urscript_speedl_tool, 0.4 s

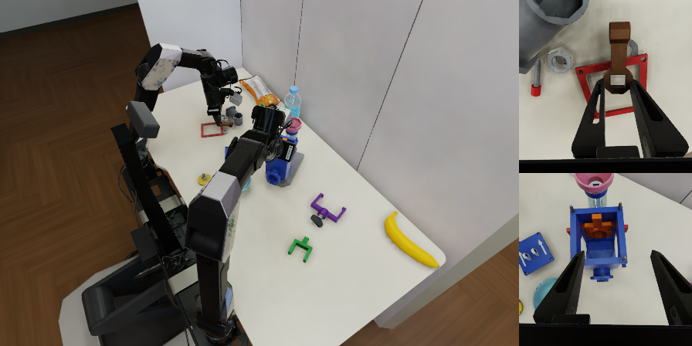R 66 613 609, 38 61 69, 88 -1 -47, 69. L -159 788 915, 9 99 -9, -1 -9 -100, 26. Camera 831, 0 77 64, 100 0 0

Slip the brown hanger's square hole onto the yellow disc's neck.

speedl(in_tool([-0.007, 0.092, -0.103, -0.16, -0.32, 0.04]), a=5) # right
rq_move(71) # right
speedl(in_tool([0.017, 0.057, -0.009, 0.03, -0.06, -0.46]), a=5) # left
rq_move(255) # left
